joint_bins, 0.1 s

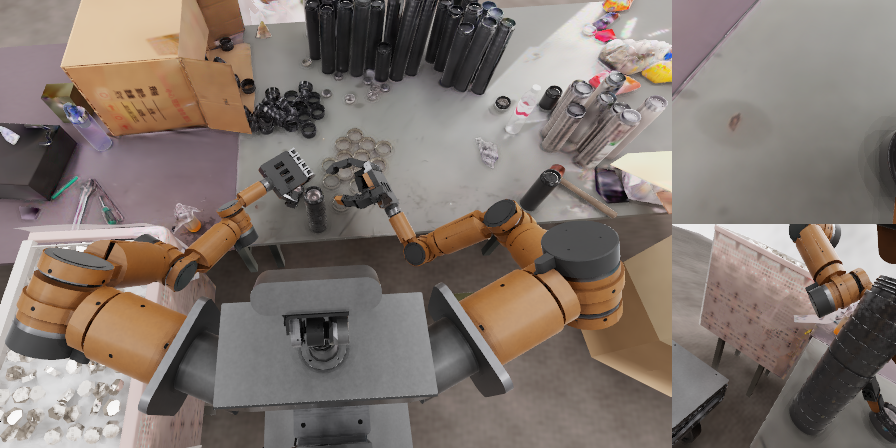R joints 144 -75 -25 63 -52 -86 21, 456 -46 233, -20 94 -27, -95 -12 29, 87, tips -93 -66 155, -129 -156 153, -106 -176 150, -37 -90 43, -19 -109 35. L joints -115 -92 -84 42 -132 -26 -25, 596 106 36, 10 15 -98, 96 -27 6, 45, tips -94 75 148, -106 127 147, -74 137 149, -37 91 43, -18 109 35. Camera -181 -25 1251, 45 -1 -89, -5 -100 -2

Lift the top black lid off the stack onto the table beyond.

128 128 128 128 128 128 128 146 128 128 128 128 128 128 128 128 128 128 128 128 128 128 128 128 128 128 128 128 128 129 73 128 128 128 128 128 128 128 128 128 128 128 128 128 128 128
